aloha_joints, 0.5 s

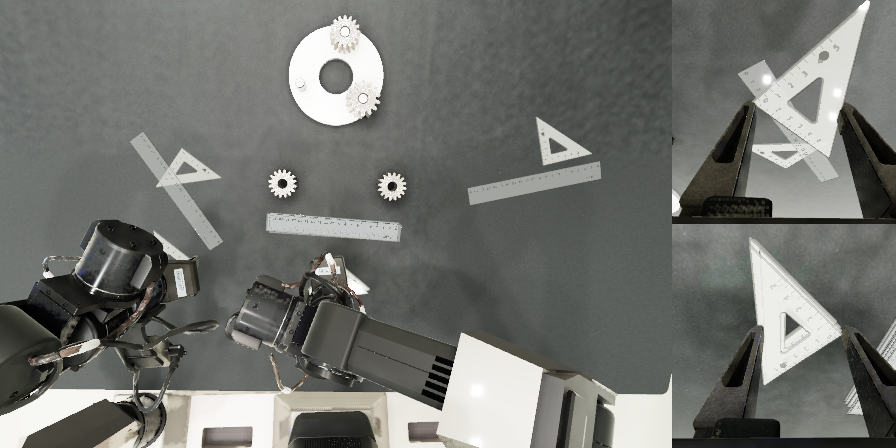R joints 67 121 -98 53 -29 -30, 203 6 29, 1 0 -100, 100 8 1, 54. L joints -33 81 -58 43 13 145, 241 230 73, 0 1 -100, -9 100 1, 53. Camera 380 -3 563, -16 1 -99, 1 -100 -1
[-0.584, 1.410, -1.013, 0.756, 0.229, 2.527, 0.53, 1.178, 2.111, -1.718, 0.932, -0.510, -0.526, 0.53]

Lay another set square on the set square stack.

[-0.584, 1.409, -1.013, 0.756, 0.229, 2.527, 0.40, 1.177, 2.107, -1.705, 0.920, -0.510, -0.522, 0.64]
